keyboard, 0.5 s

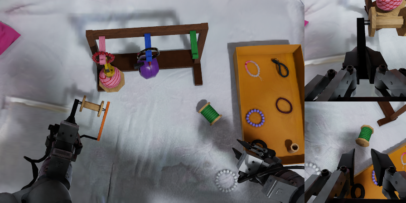R 226 1078 235, -40 67 62, 43 -46 78, 25. L -222 1094 313, 2 57 82, 94 27 -21, 12. Camera 1229, 0 95 32, 100 0 0

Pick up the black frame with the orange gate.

R> a88 f6 s14 k7 e5 j18 x1 L> d114 r5 s19 k1 e15 j5 x12
